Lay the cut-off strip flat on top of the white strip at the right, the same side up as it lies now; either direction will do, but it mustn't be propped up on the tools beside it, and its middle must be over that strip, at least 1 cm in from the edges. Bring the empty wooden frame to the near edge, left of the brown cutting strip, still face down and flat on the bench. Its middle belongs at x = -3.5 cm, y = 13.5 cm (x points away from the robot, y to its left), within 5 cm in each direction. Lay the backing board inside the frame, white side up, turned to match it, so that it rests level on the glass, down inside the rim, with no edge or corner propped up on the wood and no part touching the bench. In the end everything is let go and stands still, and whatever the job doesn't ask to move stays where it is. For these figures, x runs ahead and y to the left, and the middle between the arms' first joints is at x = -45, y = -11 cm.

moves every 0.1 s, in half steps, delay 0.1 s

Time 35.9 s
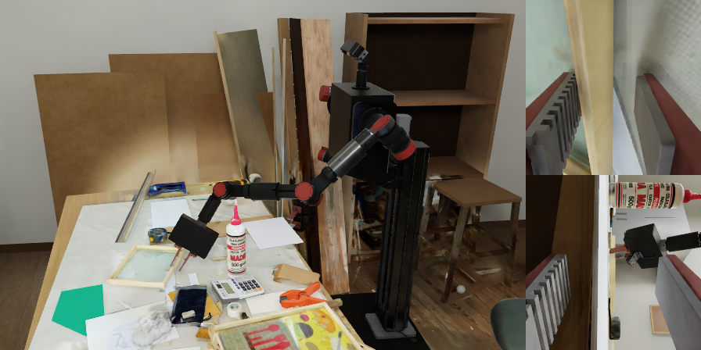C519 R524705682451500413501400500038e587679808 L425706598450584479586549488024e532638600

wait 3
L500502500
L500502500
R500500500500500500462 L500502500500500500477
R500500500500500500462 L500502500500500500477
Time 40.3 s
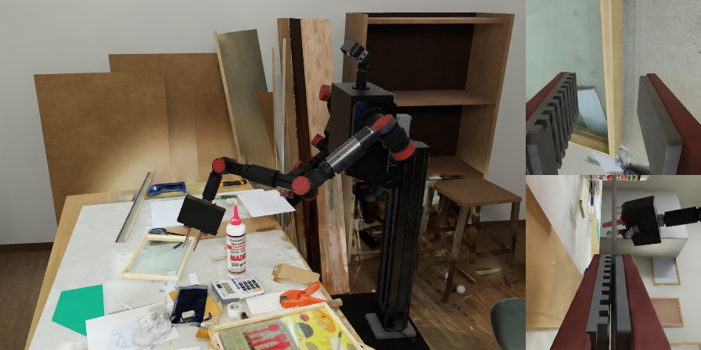C519 R517685704451501413500400499002e580672835 L436693608465592485594534491027e530634601

L498504498502502498500
L498508498502502496500
L496508498503500494500
L496506500503502494500
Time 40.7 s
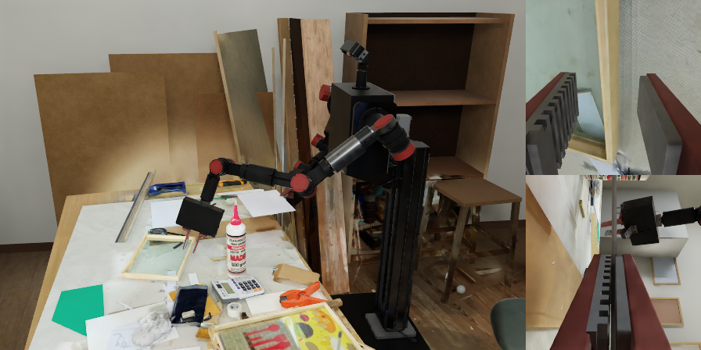C519 R517685704451501413500400499002e580672835 L435695608468594487595531491027e528631602

L496504500
L498504498500502498500
hold
hold
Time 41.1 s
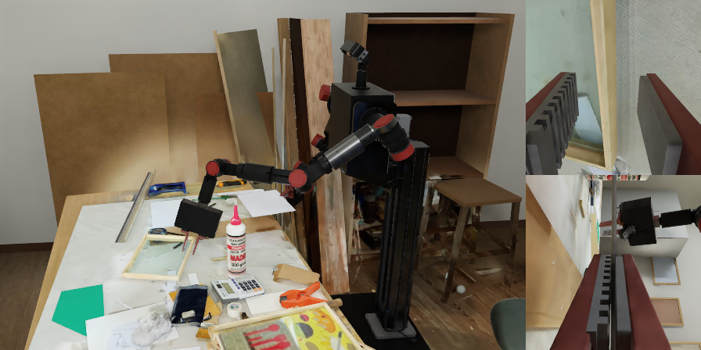C519 R517685704451501413500400499002e580672835 L435696607470595488595529490027e527629604

hold
hold
L498502500502498500500
L498506500
L498508500
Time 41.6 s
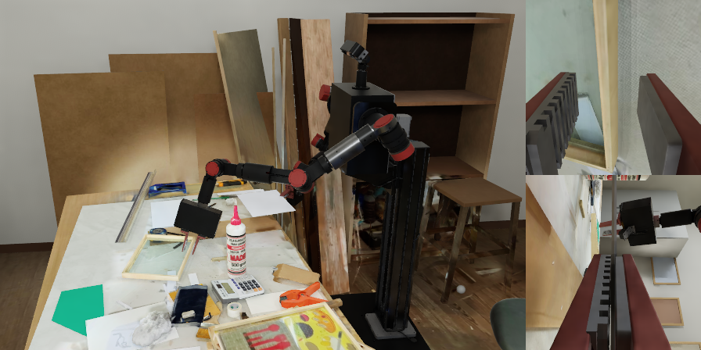C519 R517685704451501413500400499002e580672835 L435696607470595488595529491027e527628604

L498510500502498500500
L498506500
L498506500
L496506502500498500500
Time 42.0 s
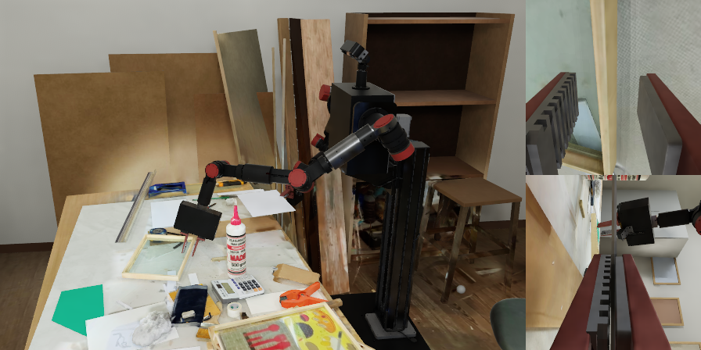C519 R517685704451501413500400499002e580672835 L434698607470595489595529491027e527628604

L496508500502496500500
L496508500
L498504500
L498504500500498500495
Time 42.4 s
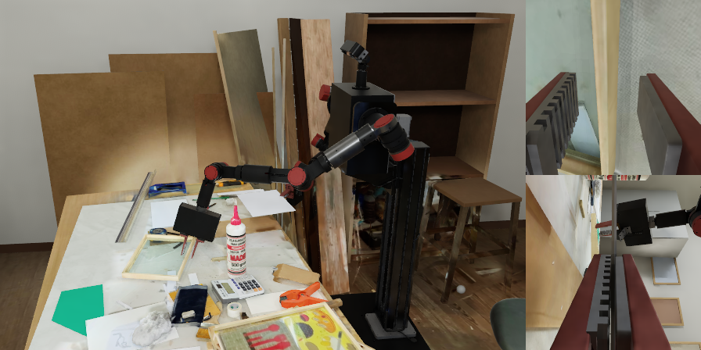C519 R517685704451501413500400499002e580672835 L434699607470595489595530493027e526628605

L498508500500498500495
L498508502
L498506502
L498508502
